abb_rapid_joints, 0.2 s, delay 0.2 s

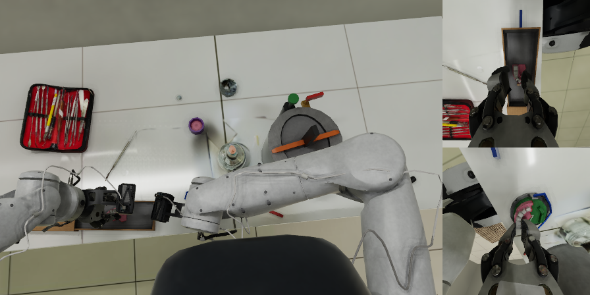R joints 1 -82 -22 -102 -5 24 67, 268 43 44, 3 6 -100, 96 -28 1, 11. L joints -37 -26 66 -113 48 -36 -10, 294 268 68, -4 -38 -93, -99 11 0, 22. Camera 188 6 993, 26 -3 -97, -10 -100 0
T_ROB_R: MoveAbsJ [0.9,-81.8,-21.6,-102.1,-5.4,23.9,67.2], vmax, fine, tool0;
T_ROB_R: g_MoveTo 10.8;
T_ROB_L: MoveAbsJ [-37.0,-25.6,66.4,-113.1,47.6,-36.2,-9.5], vmax, fine, tool0;
T_ROB_L: g_MoveTo 21.7;

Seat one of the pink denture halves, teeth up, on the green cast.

T_ROB_R: MoveAbsJ [0.8,-82.0,-21.6,-101.9,-5.5,23.9,67.2], vmax, fine, tool0;
T_ROB_R: g_MoveTo 25.8;
T_ROB_L: g_MoveTo 21.9;
